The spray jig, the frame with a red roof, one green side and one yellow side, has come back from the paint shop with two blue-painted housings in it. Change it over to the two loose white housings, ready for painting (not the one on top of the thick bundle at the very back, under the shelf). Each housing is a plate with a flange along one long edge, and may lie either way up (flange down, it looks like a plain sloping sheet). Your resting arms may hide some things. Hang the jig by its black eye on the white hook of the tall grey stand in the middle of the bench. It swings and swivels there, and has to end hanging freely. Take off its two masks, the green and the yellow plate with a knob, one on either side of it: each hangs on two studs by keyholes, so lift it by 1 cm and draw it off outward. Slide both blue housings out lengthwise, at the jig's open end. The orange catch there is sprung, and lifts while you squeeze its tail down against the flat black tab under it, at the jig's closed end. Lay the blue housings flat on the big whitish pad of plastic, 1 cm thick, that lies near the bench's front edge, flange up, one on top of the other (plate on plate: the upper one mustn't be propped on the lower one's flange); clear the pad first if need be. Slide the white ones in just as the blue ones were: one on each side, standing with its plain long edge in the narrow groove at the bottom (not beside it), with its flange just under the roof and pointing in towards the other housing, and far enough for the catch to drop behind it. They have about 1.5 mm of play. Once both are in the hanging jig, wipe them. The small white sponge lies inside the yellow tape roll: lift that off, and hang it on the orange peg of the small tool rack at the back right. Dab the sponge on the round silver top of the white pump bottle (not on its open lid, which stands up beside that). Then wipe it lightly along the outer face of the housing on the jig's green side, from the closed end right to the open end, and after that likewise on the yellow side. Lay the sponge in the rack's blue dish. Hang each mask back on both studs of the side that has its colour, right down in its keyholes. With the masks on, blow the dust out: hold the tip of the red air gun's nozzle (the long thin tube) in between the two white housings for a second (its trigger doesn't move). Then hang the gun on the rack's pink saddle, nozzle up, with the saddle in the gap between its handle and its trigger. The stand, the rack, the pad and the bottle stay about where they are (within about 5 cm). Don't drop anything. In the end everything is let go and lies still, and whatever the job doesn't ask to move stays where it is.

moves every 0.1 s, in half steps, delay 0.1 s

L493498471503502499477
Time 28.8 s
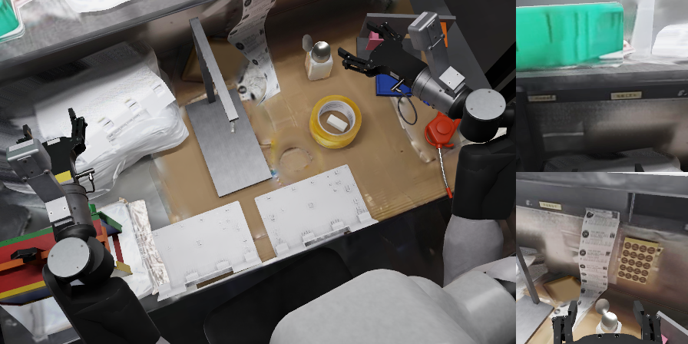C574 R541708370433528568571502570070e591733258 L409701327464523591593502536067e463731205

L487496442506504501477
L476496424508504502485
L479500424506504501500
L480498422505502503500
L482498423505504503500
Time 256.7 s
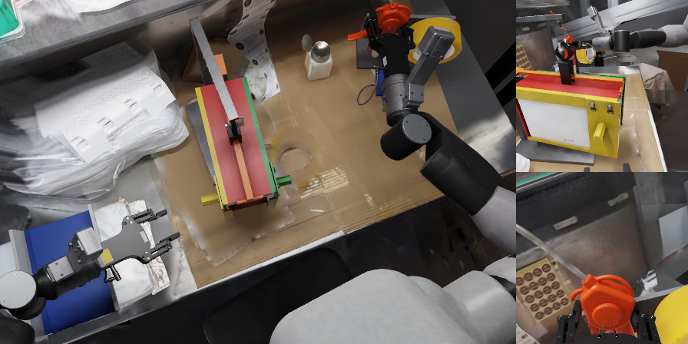C574 R561723390497512599593536498060e622717270 L457732289580535549550506414041e410664190

R500516500
R500520500
R500516500
R501516498
R501512498
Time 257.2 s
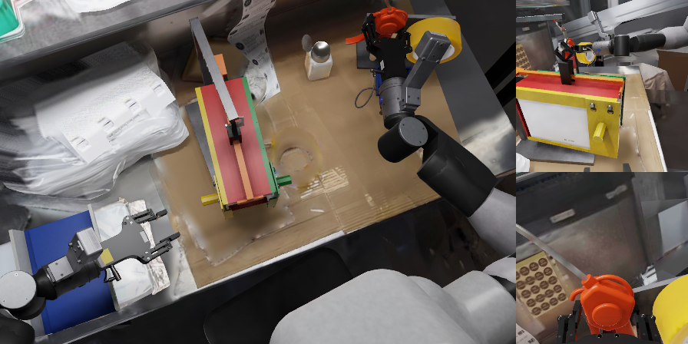C574 R561726391497512599593536499060e621718269 L457732289580535549550506414041e410664190

R501512498
R500512500
R498514499
R499508497
hold
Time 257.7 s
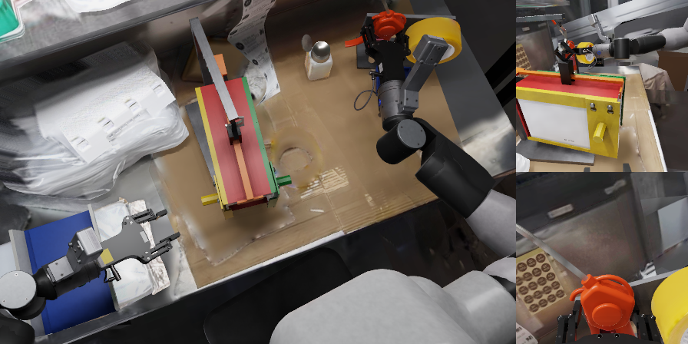C574 R561729390497512599593536499060e620718269 L457732289580535549550506414041e410664190

hold
hold
R502500501502500501514
R500500500502500501511
R502502501500500500510
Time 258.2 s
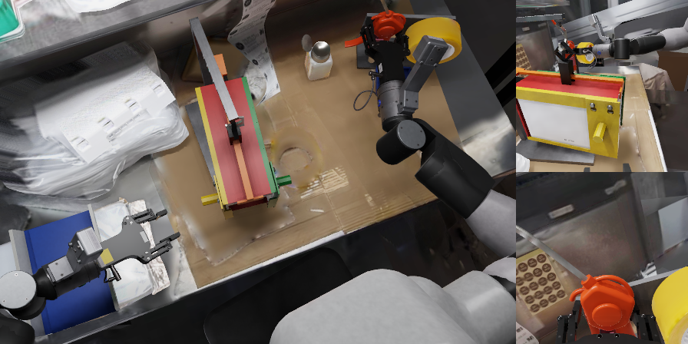C574 R561728390497511599593537499068e621718268 L457732289580535549550506414041e410664190

R501504498
R501504498
R503504499
R502504501
R502502485
R501500470
R503500463
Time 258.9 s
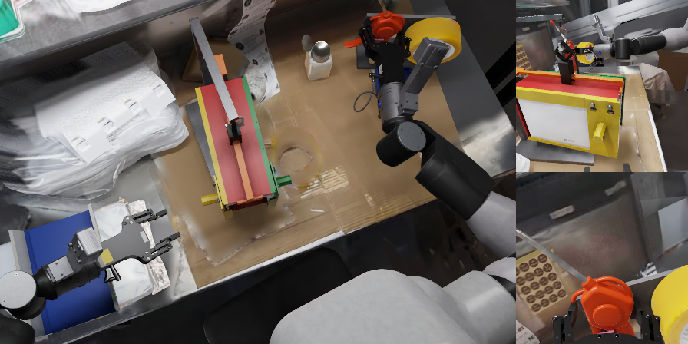C574 R561728388497511599593537499069e622717267 L457732289580535549550506414041e410664190

R504500461
R505498447
R504496436
R503500437
R504504461e507496467
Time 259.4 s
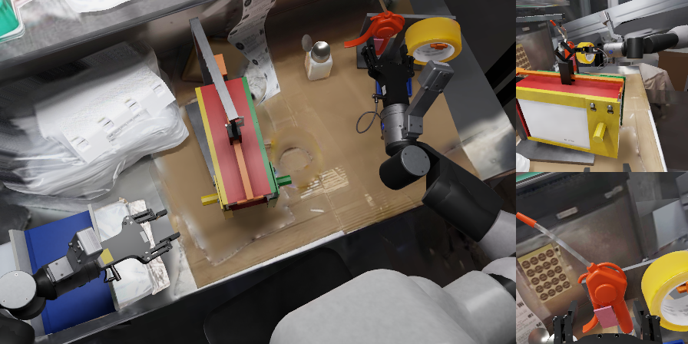C574 R561726375497511599593537499069e625715260 L457732289580535549550506414041e410664190

R503502470e505498471
R503500467
R503502467
R503504474
R503504479
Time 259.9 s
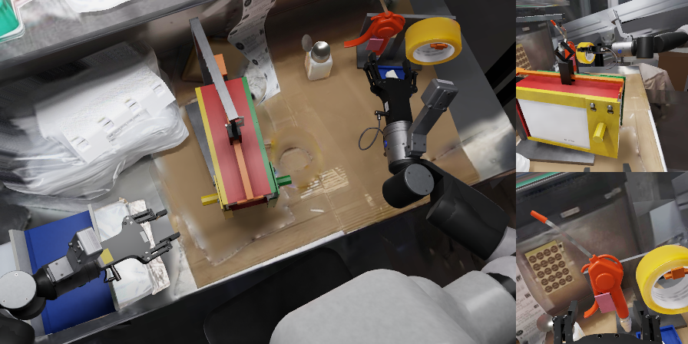C574 R562725368496511599593536499069e627714254 L457732289580535549550506414041e410664190

R501502482
R500502484
R500504484
R500504484
R502504485
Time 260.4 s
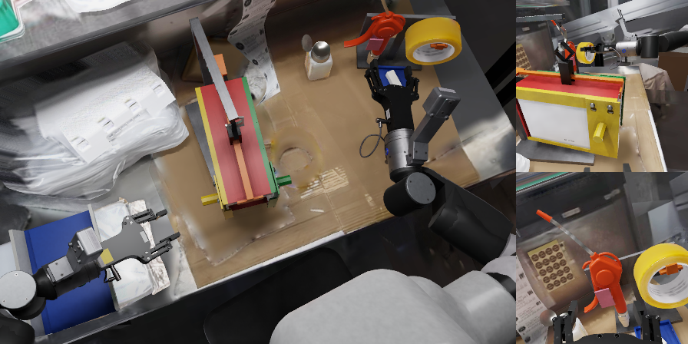C574 R562725364497511599593536499069e628713252 L457732289580535549550506414041e410664190

R501504489
R500506496
R501504498
R501504498
R501504498
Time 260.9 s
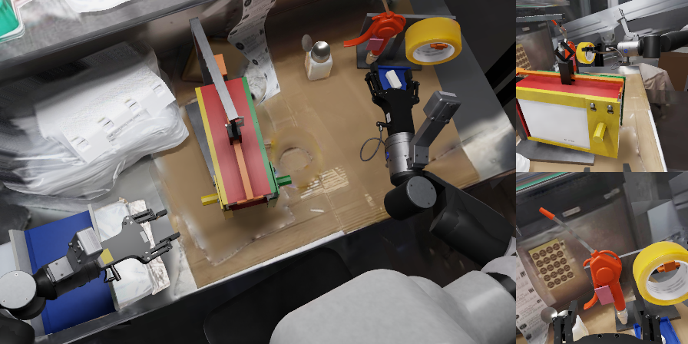C574 R562725363497511599593537499069e629712251 L457732289580535549550506414041e410664190

R501504498
R501504498
hold
hold
hold
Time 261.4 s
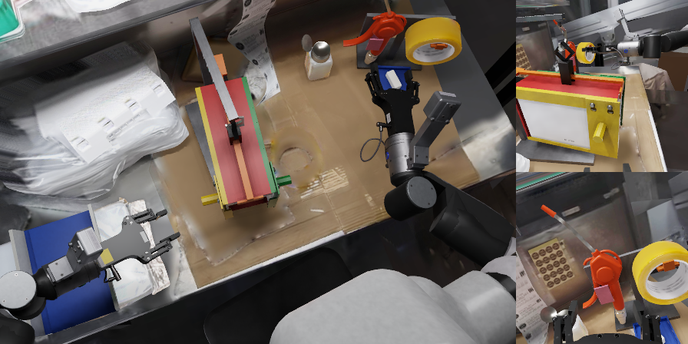C574 R562725363497511599593536499069e629712251 L457732289580535549550506414041e410664190

hold
hold
hold
hold
hold
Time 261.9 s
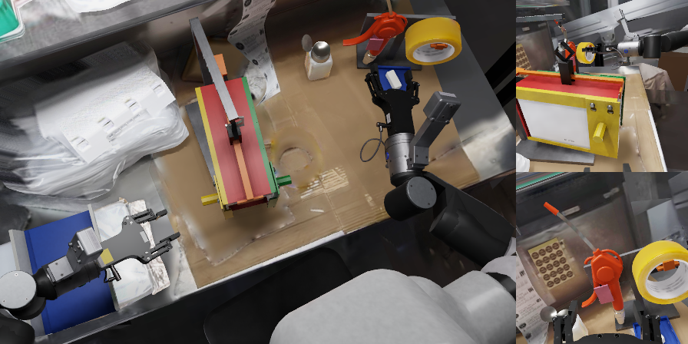C574 R562725363497511599593536499069e629712251 L457732288580535549550506414041e410664190

done
